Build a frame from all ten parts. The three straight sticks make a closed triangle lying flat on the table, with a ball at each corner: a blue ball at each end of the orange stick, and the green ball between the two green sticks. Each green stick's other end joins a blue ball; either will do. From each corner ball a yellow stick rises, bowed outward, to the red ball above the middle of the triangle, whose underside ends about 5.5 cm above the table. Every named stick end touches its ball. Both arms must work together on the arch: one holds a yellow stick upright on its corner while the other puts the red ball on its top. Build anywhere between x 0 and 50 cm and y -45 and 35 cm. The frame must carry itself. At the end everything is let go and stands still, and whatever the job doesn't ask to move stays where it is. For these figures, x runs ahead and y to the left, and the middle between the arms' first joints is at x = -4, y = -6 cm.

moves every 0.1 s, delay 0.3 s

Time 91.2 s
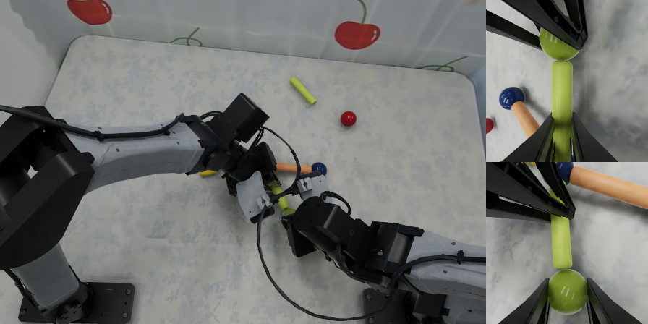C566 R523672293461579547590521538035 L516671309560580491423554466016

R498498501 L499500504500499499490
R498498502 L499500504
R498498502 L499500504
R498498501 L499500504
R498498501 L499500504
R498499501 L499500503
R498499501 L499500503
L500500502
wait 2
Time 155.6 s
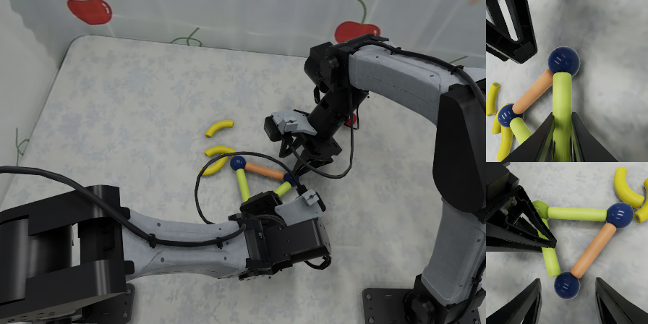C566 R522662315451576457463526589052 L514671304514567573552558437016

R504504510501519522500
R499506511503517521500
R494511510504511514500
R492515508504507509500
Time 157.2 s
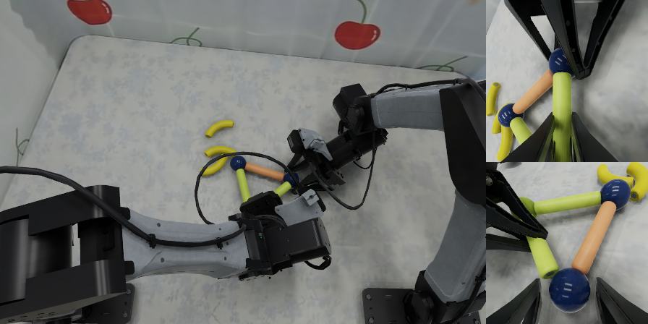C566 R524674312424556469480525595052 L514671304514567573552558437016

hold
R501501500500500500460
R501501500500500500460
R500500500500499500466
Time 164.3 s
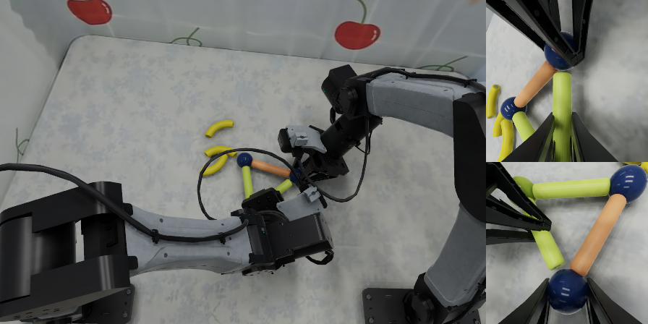C566 R527672313445577468481526595035 L515672305513568572551558436017

R497500497500499501490
R494500495500498501490
R495500495
R496500496
R498499498
R498499498
R500499500
R503499502499502501490
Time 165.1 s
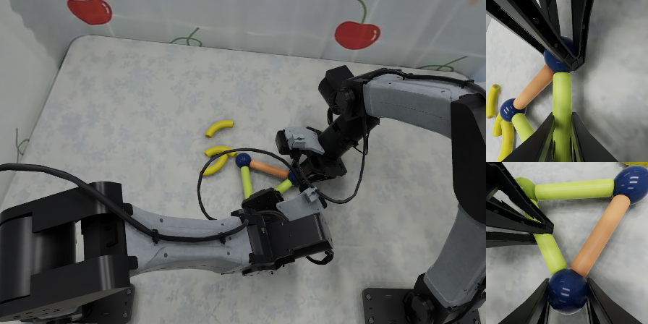C566 R526672313446578467479525594035 L514672305513568572551558436017

R503499502
R502499501
R502499501
R502499501
R502499501
R502499501
R502499501
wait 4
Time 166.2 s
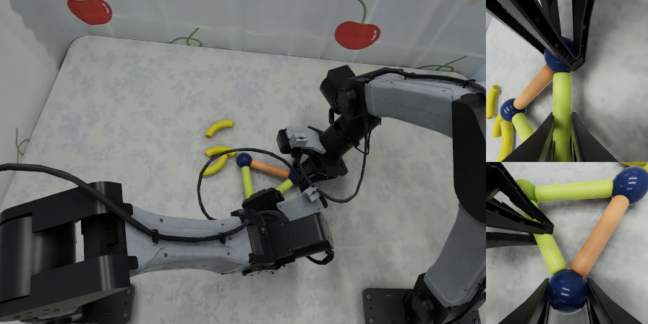C566 R527671313445577467480526594035 L515671306513568572552557437017

hold
R501501502
R502501502
R502501502
R501501502
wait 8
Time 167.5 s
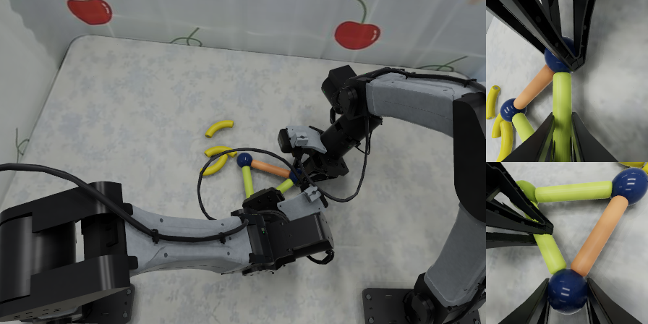C566 R527671313445576467480526594035 L515671306514568572552557437017

hold
R502500502501501499490
R503500503
R502500502
R502500502
R502500502
R502500502
R502500502
R502500502
R502500502
R502501502
R502500502 L498501499
R502500502 L498501499
R501500501 L498501499
R501500501 L498501499
L498501499
L498501499
L498501499
L498501499
L498501500
L498501500
L498501499
L498501499
L498501499
L498501500
L498502500
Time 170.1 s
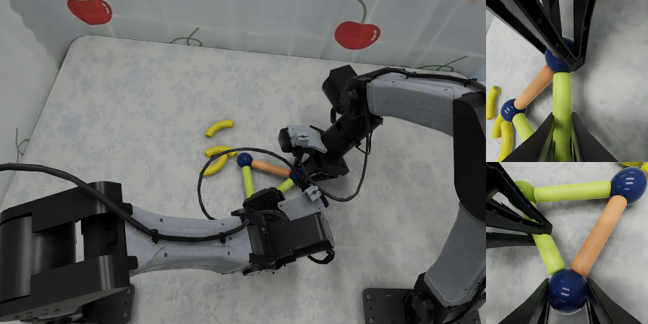C566 R527671313445577467480526595035 L515671306514568572553557437017

L498502500
L498501499
R501501500500500500529 L498502499
R500500500500500500529 L498502499
R500500500500500500525 L498501500
R498499497
R497498496
R497498496 L502499500
R497498496 L502499500
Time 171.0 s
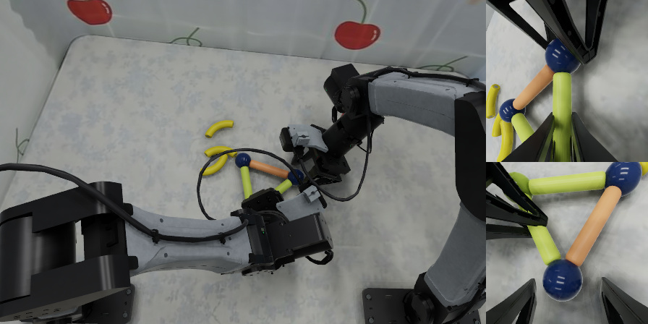C566 R528672314446578469481525595062 L514672305513568572552557436017

R497498497 L502499500
R501490501499500502500 L502499501
R504483504500500502500
R507471508501500502500 L502499501
R508461512504500503500 L502499500
R516455510503505499500 L502496500
R523453504501510495500 L502493500
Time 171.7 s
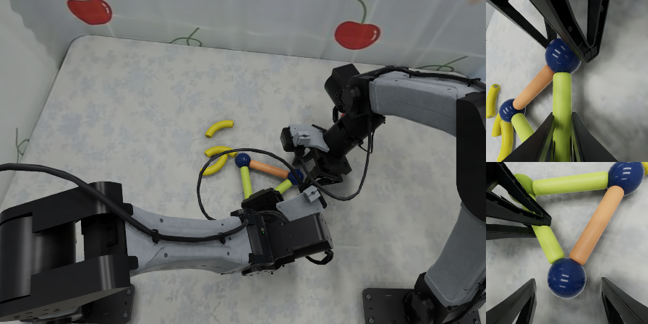C566 R529670315445578468482526595062 L514672305513568572552557436017

R533462502500521488500 L503491504500499498490
R540472504499530482500 L504487507499498498490
R544482505499538480500 L507488514497496496490
R546490505498542480500 L510489521495494494490
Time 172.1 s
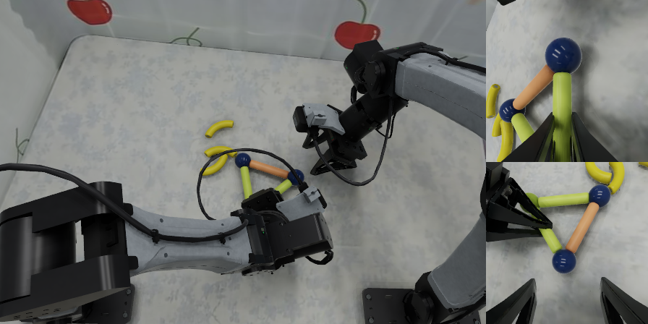C566 R534655318444580478490520597062 L514672305513568572552557436017

R547493507499545482500 L511493527493492493490
R546492512501547483500 L510498529491491493490
R546490513504548486500 L510505528490491494490
R546489513506549487500 L508510527489491495490
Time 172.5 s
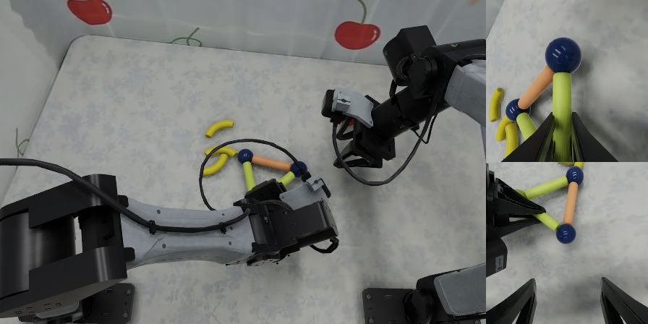C566 R546648318453588498530518594062 L517667311513569571558553438017

R546488512507549490500 L508511526489491495490
R546487512509549492500 L509510526489491494490
R546486512510550494500 L509510526489491493490
R546486510512550496500 L509510526490491493490
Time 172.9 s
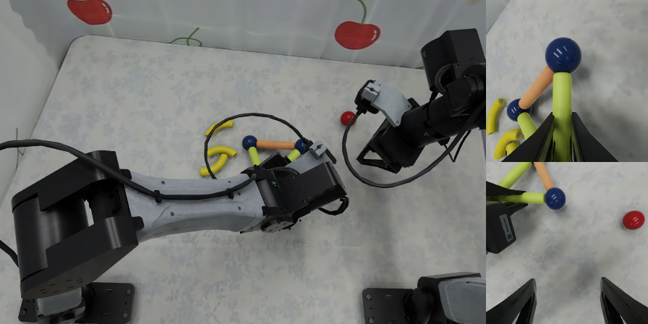C566 R559644317468593518570510571062 L520667321511573567567544441017

R543486511513547497500 L508510525490491493490
R541486510513544498500 L508510524490491494490
R534491512510535498500 L506512521491492494490
R529495513508528498500 L505515517491493495490
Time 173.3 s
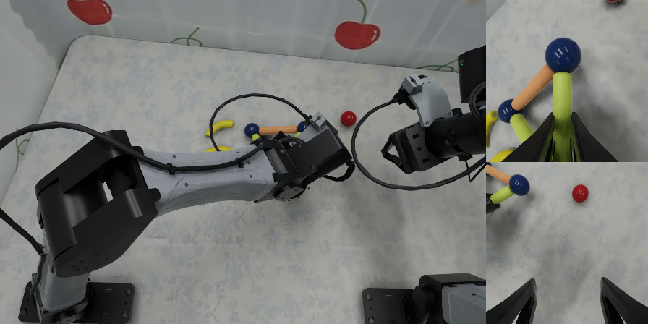C566 R570640316484592537594503533062 L523667331511577563576535445017

R520497514506519498500 L501519509493496497490
R514497513506512498500 L501521503494498499490
R510495513506507497500 L501518500496499500490
R509495513506505497500 L501514500497499500490
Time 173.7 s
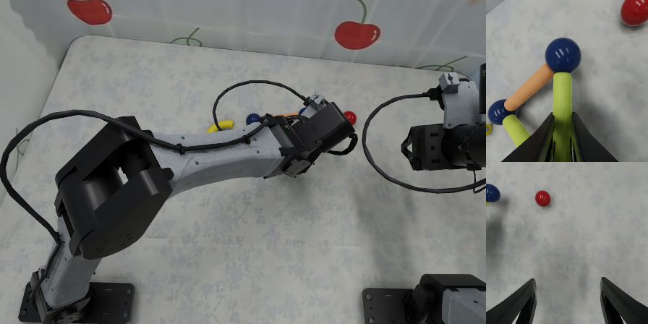C566 R577639316495590543600502506062 L525668337511579560582527449017

R508494513506504497500 L501511500497499499490
R508495513505504497500 L501509500
R507496511505503497500 L501509500
R505497508503502498500 L501509501
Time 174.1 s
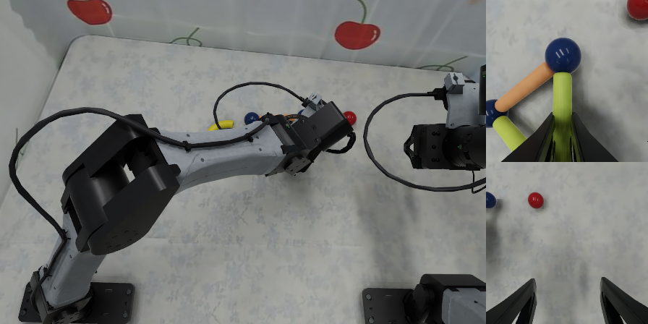C566 R578639316497590544600502502062 L525670337510580559582527449017

R503498505 L501508501
R501500502 L501507501
L501502502
L501498502
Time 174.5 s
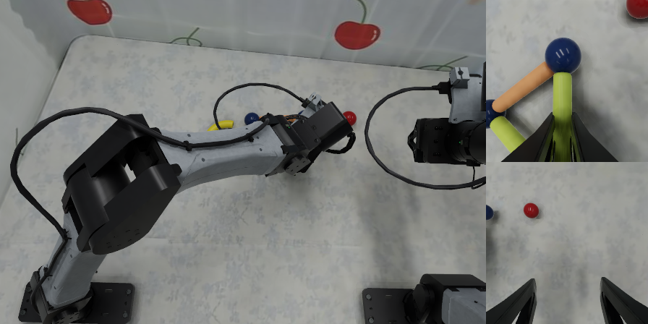C566 R579638319500588548600500500062 L525671337510581558582526449017

L502496502
L502497501
L502497501
L501498501
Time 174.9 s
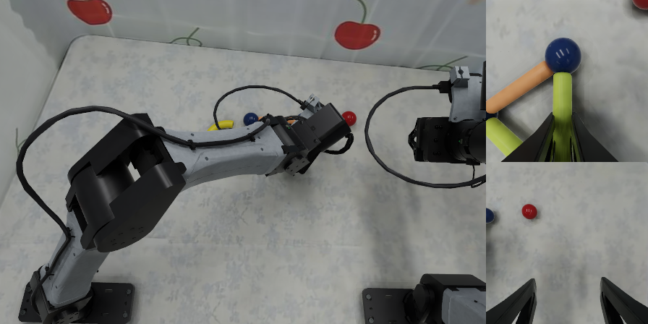C566 R580638319501588548600500499062 L525673337510582556582525449017

hold
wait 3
R501497501498493498500 L500499500501501501527
R502494502495487496500 L500499500501501501527
R505489504492475493500 L500499500500500501522
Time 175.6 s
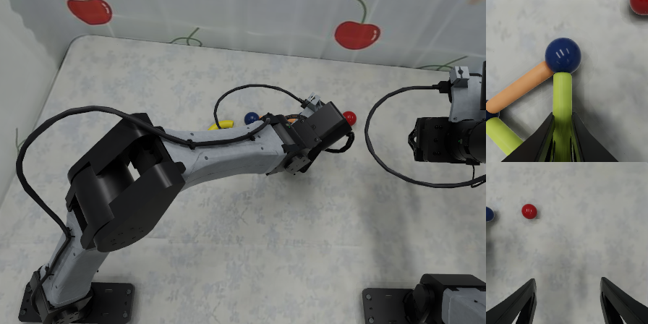C566 R580638319501588548600500499062 L525673337510582556583525449017

R505486504489465491500
R504487502487456491500 L498501499
R501489500487450492500 L496504498
R493494498488447495500 L495497494500500502500
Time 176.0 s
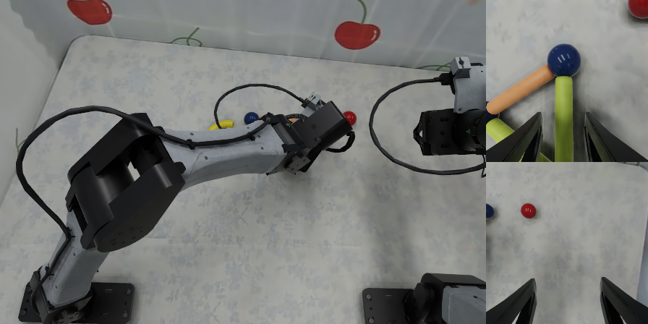C566 R583634322499590544599494513062 L526672338512581557583524449042

R486498496489445498500 L495489492500500501500
R474503497490444501500 L498471491502500498500
R466506498491444503500 L500454491503500495500
R454511497493445504500 L494441488501501497500
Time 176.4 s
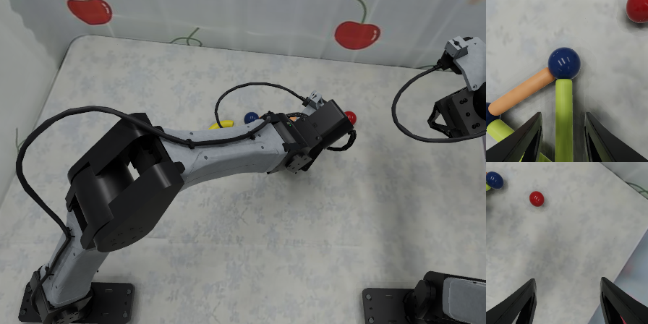C566 R584630327490594532583490555062 L525672338511581557583525450042

R444514496494445505500 L487437486498502500500
R440516492494449506500 L463458487488506510500
R443516492494453507500 L443481487477511519500
R455513490495463506500 L422506480465515525500
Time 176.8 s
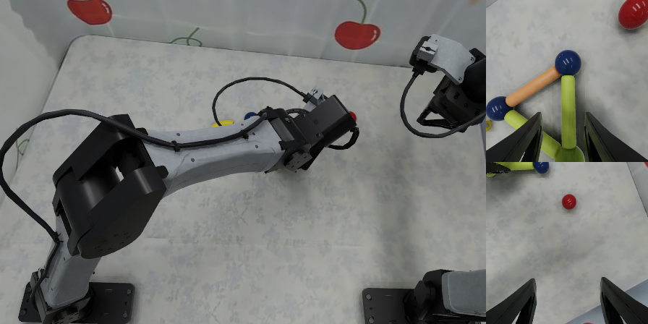C566 R574632330477596517545495589062 L524661335511581557582525449042

R465509488496471506500 L412519473458517527500
R479504487496481505500 L418519460455518522500
R488500488496489504500 L430515451454518516500
R493500489496493503500 L450509453461515509500
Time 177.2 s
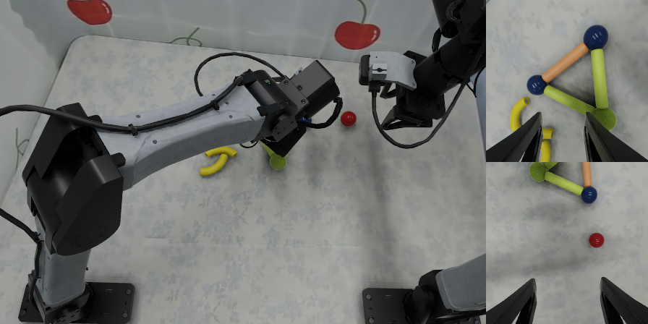C566 R560637331470595504506498600062 L505659335497593536573526437042

R494501489495495503500 L463505458467511505500
R494501489495496503500 L479502467477508502500
R494501489495497503500 L489502474484505501500
R495501490495498503500 L495502481489503500500
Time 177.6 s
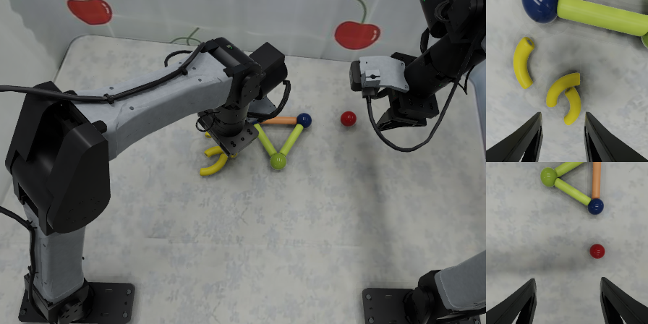C566 R558637331470595503499497600062 L487662328487599503562511422042

R496501493496498502500 L496502484492502500500
R497501495 L496502486493501500500
R499501498 L496502487493500501500
L496502489494500501500
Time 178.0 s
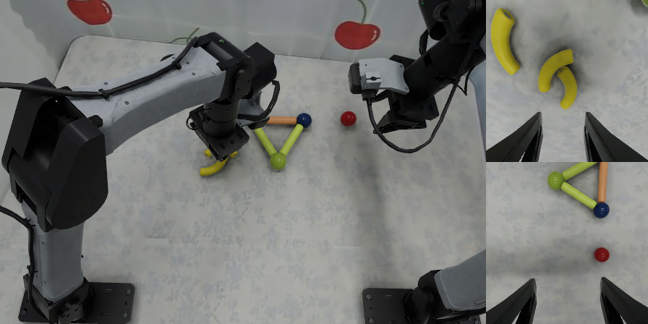C566 R557637329467594499497501600062 L485661325486599496559505419042

L497502492496500501500
L498502495
L498502498
hold
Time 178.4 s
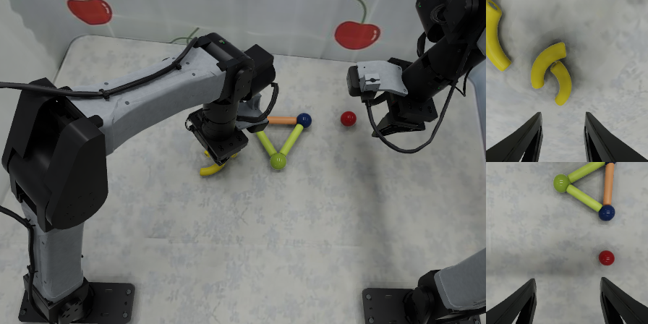C566 R557637328467594497496502600062 L485662322486599491559501419042

hold
hold
L498511501500501500490
L497521501500502500491
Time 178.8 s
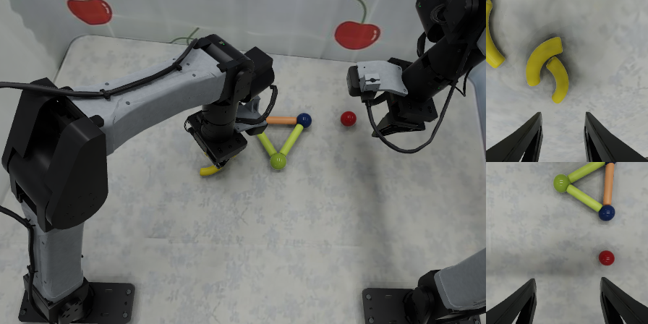C566 R557637328467594497496502600062 L484662321486598490559500419042

L498529502501502499495
L501531505502502498500
L504527508504501497500
L506523509504501497500
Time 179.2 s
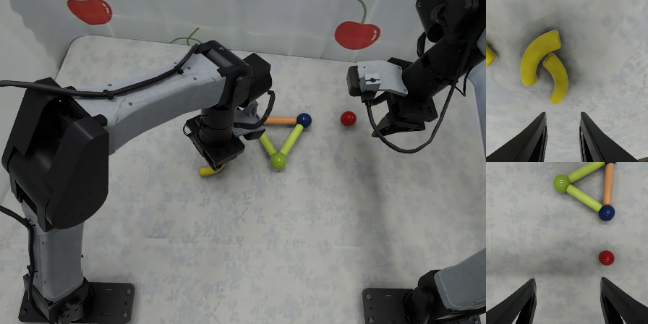C566 R557637328467594497496502600062 L482667319483598488558499418033

L507518509504500497500
L507515509504500497500
L505509508503500498500
L505505507503500498500
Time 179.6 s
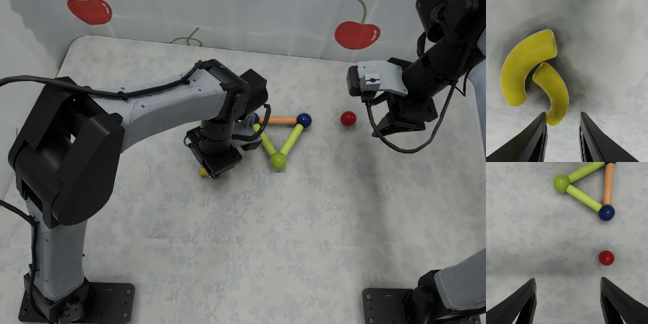C566 R557637328467594497496502600062 L482675319484598488557499418033

L504502506503500498500
L504501506
L503501505
L503500505
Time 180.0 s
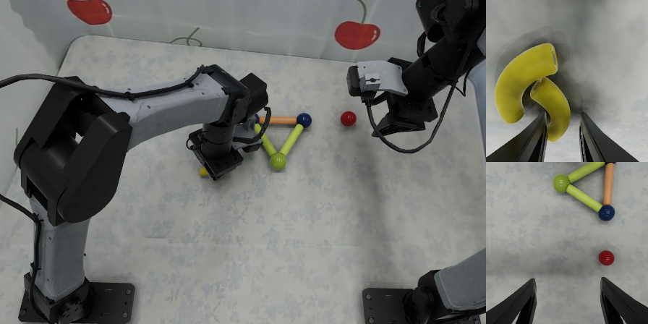C566 R557637328467594497496502600062 L482677320485598489557499418033

L502500504
L501500503
L500500502
hold
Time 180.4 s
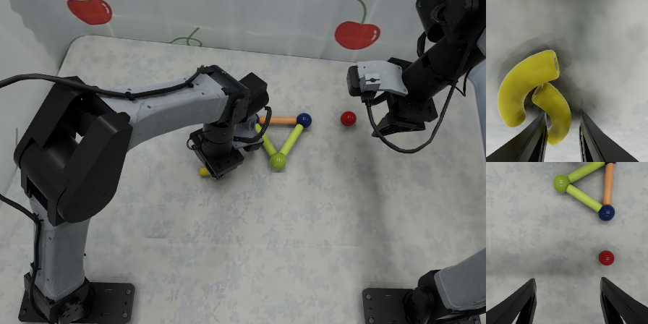C566 R557637328467594497496502600062 L483677321486598490557500418033

hold
hold
hold
L503480503501500499500
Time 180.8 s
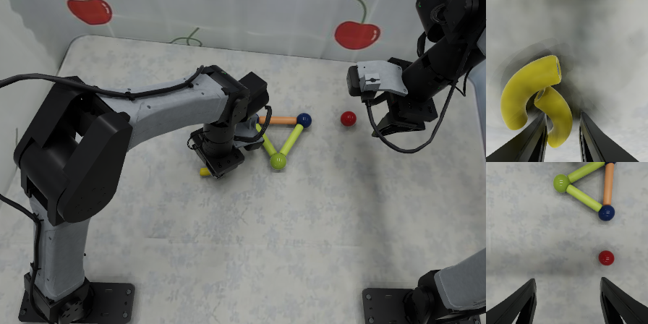C566 R557637328467594497496502600062 L483677321486599491557500418033

L506462506502500498500
L504457504501500499500
L501459501500500500500
L497470496
L496479495
L498484498
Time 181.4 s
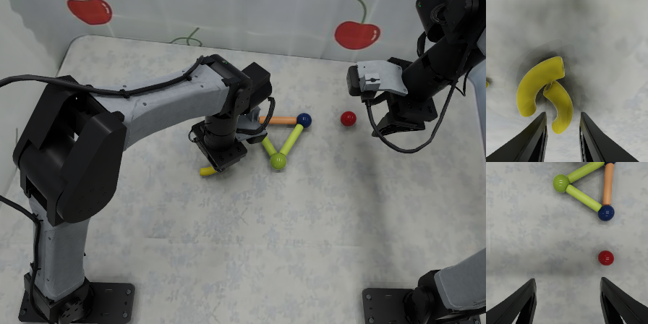C566 R557637328467594497496502600062 L485670323487599491557500418033

L500485500
L502486501
L502486502
L502487502
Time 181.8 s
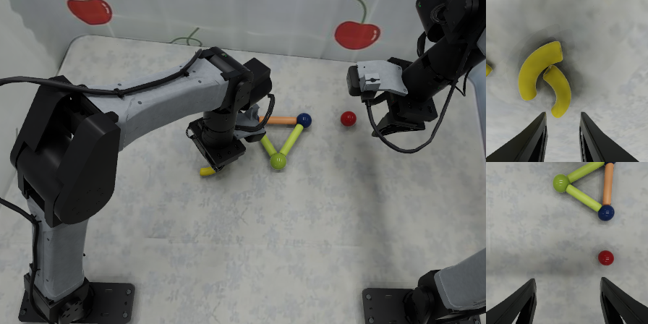C566 R557637328467594497496502600062 L483669321484598488557499418033

L502490502
L501495501
hold
L500502499
